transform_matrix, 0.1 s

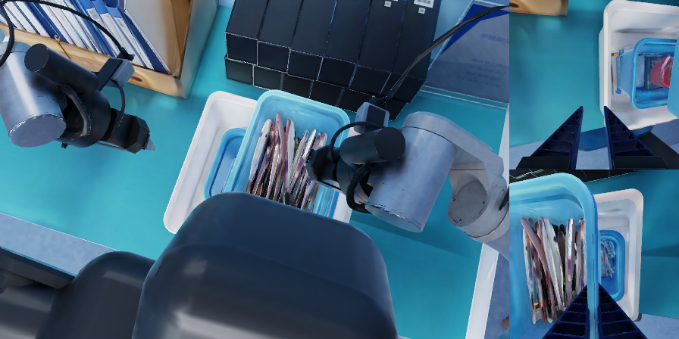R 314 -66 224, 22 28 -93, -3 -96 -29, 10. L 291 248 194, 22 -30 -93, -3 -95 30, 30. Camera 67 -18 1032, 27 8 -96, 28 -96 0
right matrix: 0.974 -0.026 0.224 0.314 -0.089 -0.957 0.276 -0.066 0.207 -0.289 -0.935 0.224; gripper: 0.010
left matrix: 0.976 -0.027 0.216 0.291 0.039 -0.954 -0.296 0.248 0.214 0.297 -0.930 0.194; gripper: 0.030

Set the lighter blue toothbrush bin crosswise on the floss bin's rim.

right matrix: 0.972 -0.025 0.233 0.313 -0.092 -0.956 0.280 -0.052 0.215 -0.293 -0.931 0.227; gripper: 0.000
left matrix: 0.976 -0.026 0.216 0.292 0.040 -0.954 -0.296 0.248 0.214 0.297 -0.930 0.194
